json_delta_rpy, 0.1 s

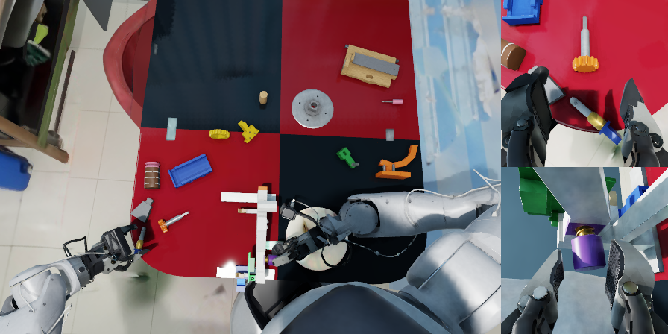R 173 -50 107, 21 96 -17, 17 -21 -96, 38. L 446 199 120, -4 -77 -64, -97 19 -17, 59. Camera 253 -33 994, 17 -14 -97, -64 -77 0

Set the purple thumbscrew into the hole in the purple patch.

{"right": {"grip": 0.33}}
